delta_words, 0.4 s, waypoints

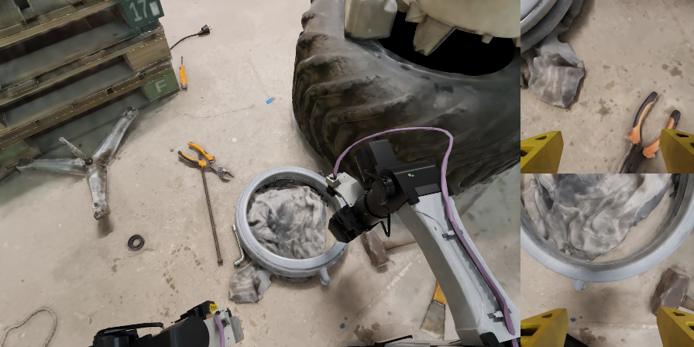R 196 626 226, -18 98 8, 80 10 59, 59. L -89 675 5, 53 82 19, 34 0 -94, 66. Camera 839, -1 87 50, 100 1 0

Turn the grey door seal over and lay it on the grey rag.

R right 8 up 14 near 4 tipaway 2 ccw 1 tipleft 1 open 1 L down 1 tipaway 0 close 1
